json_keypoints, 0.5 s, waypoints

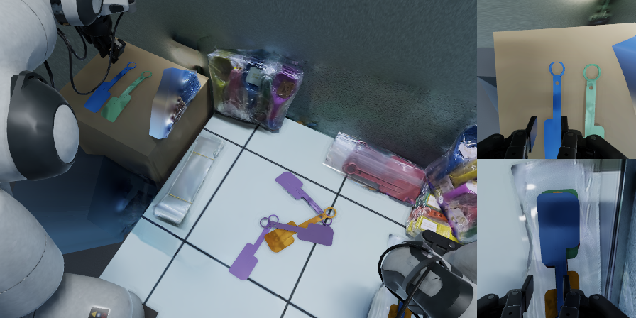R 362 -355 62, -2 4 -100, -2 -100 -4, 39. L 559 588 250, 5 13 -99, -8 -99 -14, 32. Camera 84 -38 954, 43 20 -88, 43 -90 0
{"right": {"points": [364.5, -360.5, 181.6, 362.1, -326.2, 62.9, 361.1, -384.7, 60.5]}, "left": {"points": [553.0, 572.1, 369.0, 556.9, 562.3, 246.7, 561.1, 613.7, 253.8]}}

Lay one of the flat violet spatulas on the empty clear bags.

{"right": {"points": [380.7, -213.5, 180.5, 397.1, -187.8, 60.8, 362.4, -234.5, 60.2]}, "left": {"points": [552.8, 572.3, 369.0, 556.7, 562.4, 246.7, 560.9, 613.9, 253.8]}}
